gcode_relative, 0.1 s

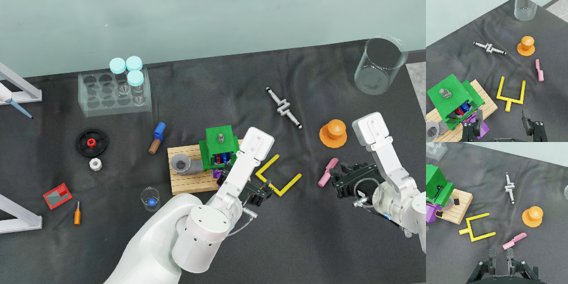R 444 -209 173, 66 26 -71, 37 -93 0, 17. L 455 -40 162, 62 -41 -67, -60 -80 -5, 59. Camera 86 69 1083, 44 -5 -90, -11 -99 0

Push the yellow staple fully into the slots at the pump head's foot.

T2 G91 G1 X-3.6 Y-7.9 Z-9.3 A0.3 B2.8 C-3.4 S58.2
